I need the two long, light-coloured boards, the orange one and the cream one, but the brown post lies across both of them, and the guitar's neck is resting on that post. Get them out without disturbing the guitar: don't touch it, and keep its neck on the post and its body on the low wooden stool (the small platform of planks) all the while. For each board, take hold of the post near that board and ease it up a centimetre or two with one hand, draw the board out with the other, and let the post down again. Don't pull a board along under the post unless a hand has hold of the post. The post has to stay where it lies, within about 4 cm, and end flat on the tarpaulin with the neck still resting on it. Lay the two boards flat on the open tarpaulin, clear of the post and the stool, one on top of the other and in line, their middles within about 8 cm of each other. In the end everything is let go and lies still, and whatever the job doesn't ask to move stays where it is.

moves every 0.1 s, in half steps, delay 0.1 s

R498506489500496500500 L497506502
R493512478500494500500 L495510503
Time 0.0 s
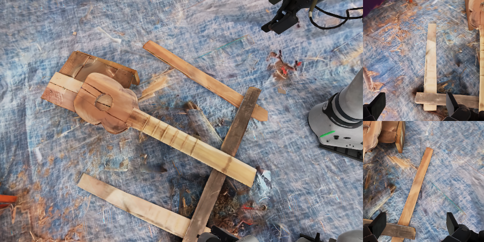C571 R556653376455588517530497595089e696605316 L506654230456588516535501594089e654606198

R483530446501484497500 L488526508498500497500
R473544417501474497500 L480540513498500494500
R462560386502464499500 L467562522496500491500
R455572364500456500500 L457578529495502489500
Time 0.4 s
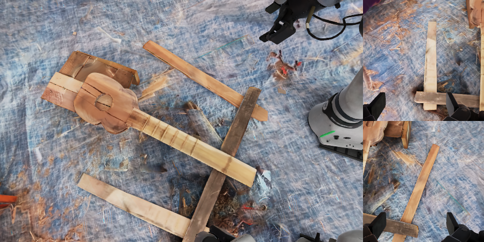C571 R554658369456589514523496597089e696605319 L505657230457589516535501594089e652603199

R453578354500452500500 L451594538496502486500
R452582349499450498500 L445602544494502484500
R452582349501450497500 L443608548495502482500
R451584350499450496500 L441610552495500482500
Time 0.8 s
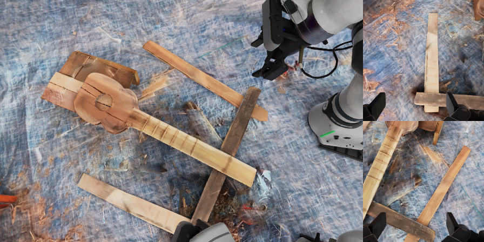C571 R548669348455589505500495600089e696603329 L500670232462592513536502593089e640593201

R449586351499450496500 L439608553497500481500
R447586352498452494500 L436604555497500481500
R447588352500452493500 L433604554497500481500
R445590352500452493500 L433604554497498481500
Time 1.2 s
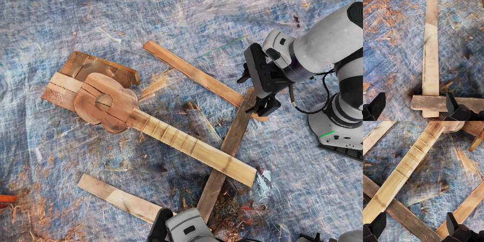C571 R542681326457590494476495597089e685594340 L493686237471595510537502593089e621583205

R442590351502450492500 L431606555497498481500
R439588351502450492500 L431608555497498481500
R434588350501452490500 L430610554496500483500
R432590351501452490500 L430610554496500483500
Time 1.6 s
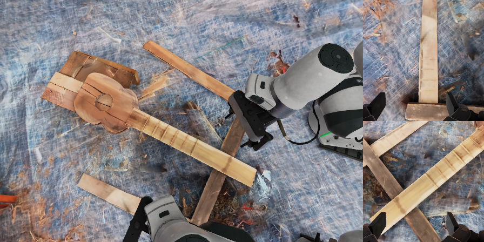C571 R538694304462591485453495588089e662582343 L486701242480598507537501593089e598578212

R427592351502452492500 L431612551495500482500
R426594352503452493500 L431612548493500483500
R425598355504452495500 L435606546494500484500
R424600356505452497500 L438602544493500486500
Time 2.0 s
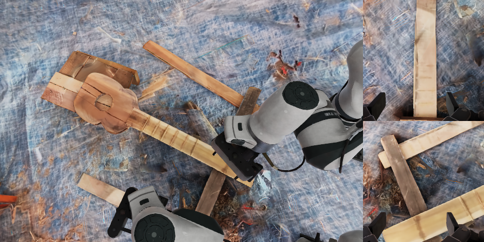C571 R532706281471593475432499574089e634578335 L479717247489599504538500592089e575579217

R425602370504454499500 L443596540494500487500
R427602380504456499500 L448590537495500489500
R436602396504460499500 L454582533496500491500
R446600404503464498500 L459574529496498493500
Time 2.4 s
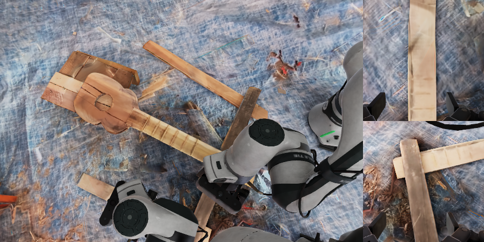C571 R525720263479594471418499557089e615582318 L473731251496600502539500592089e558586222

R456584423501470497500 L467556522497498495500
R463568441498478497500 L472542519497500495500
R470540465496486498500 L478524514
R476516478494492499500 L483510511
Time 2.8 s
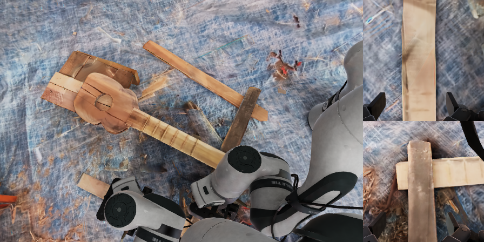C571 R521733253484595471410499544089e603590306 L470740254500600501538499592089e549591225

R483500485494496499500 L488502508
R488492489494496499500 L493498507
R492490488 L496496505
R493492490 L498496504
